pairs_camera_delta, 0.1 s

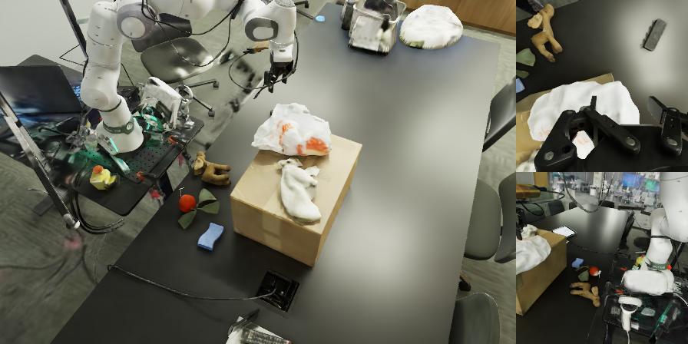R 78 -342 1442, -3 62 78, 69 -56 47, 78. Camera 1341, 0 -62 -79

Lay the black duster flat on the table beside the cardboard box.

position x=-14 y=-13 z=+35 rotation rx=+0.5 ry=+5.2 rz=+4.2 grip=+1
